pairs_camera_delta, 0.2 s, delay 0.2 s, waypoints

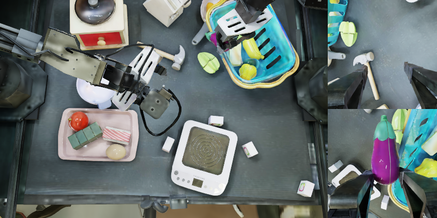R 155 -154 742, -30 38 88, 81 -39 44, 27. L -17 -65 735, 51 6 86, -55 79 27, 51. Camera 848, 1 -25 -97

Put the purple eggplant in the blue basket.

R: position x=+54 y=-19 z=+9 rotation rx=-0.9 ry=+5.3 rz=-4.4 grip=-7 | L: position x=+4 y=+47 z=+7 rotation rx=-4.4 ry=-4.2 rz=-1.3 grip=+5
